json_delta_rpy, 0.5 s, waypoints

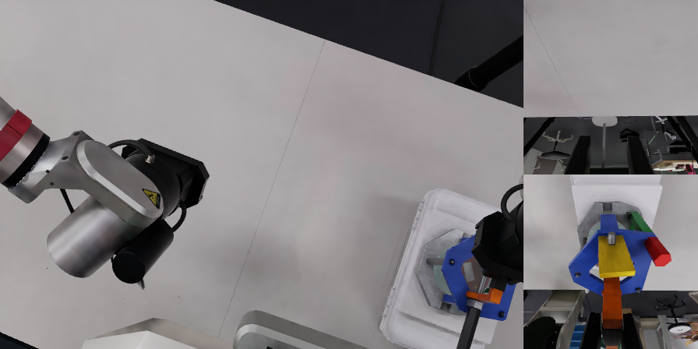R 260 -258 313, -36 1 -93, -1 -100 -1, 16. L 273 186 198, 46 -3 -89, 3 100 -2, 30. Camera 165 19 1067, 15 5 -99, 33 -94 0

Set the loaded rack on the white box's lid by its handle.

{"right": {"position": {"x": -3.0, "y": -3.8, "z": -7.5}, "rotation": {"roll": -0.6, "pitch": 0.9, "yaw": -0.3}, "grip": 0.00}, "left": {"position": {"x": 0.1, "y": -0.7, "z": -0.2}}}
